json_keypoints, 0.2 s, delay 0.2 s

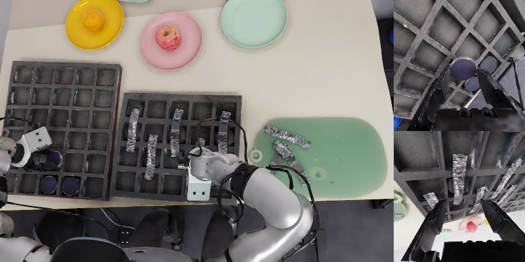R 258 -76 79, 21 25 -95, 0 97 25, 64. L 256 326 68, -2 -26 -97, -81 -56 16, 47. Camera 147 -203 867, 22 16 -96, 2 -99 -16
{"right": {"points": [233.2, -105.3, 192.6, 258.6, -116.0, 68.5, 258.2, -35.1, 89.7]}, "left": {"points": [258.6, 356.6, 183.6, 229.0, 307.1, 73.1, 283.9, 344.8, 62.2]}}

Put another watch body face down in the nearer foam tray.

{"right": {"points": [246.2, -130.2, 200.8, 262.2, -107.7, 76.4, 258.7, -33.5, 118.8]}, "left": {"points": [262.7, 322.8, 193.2, 236.1, 250.4, 97.0, 286.3, 273.0, 82.9]}}
